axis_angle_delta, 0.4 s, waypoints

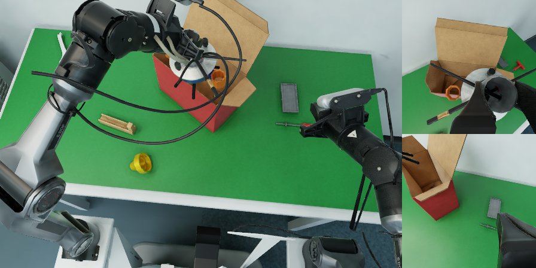R 294 -242 256, 77 27 -57, 33 -94 0, 0. L 370 51 381, 56 -44 -70, -56 -83 7, 46. Camera -30 1 861, 38 2 -93, 7 -100 0

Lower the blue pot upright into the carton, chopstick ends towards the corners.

right position: 0.1 -0.1 -0.3; rotation: 0.07 0.78 -0.62 0.7
left position: 3.8 -0.5 0.1; rotation: -0.13 -0.70 -0.70 4.6; gripper: 0.0
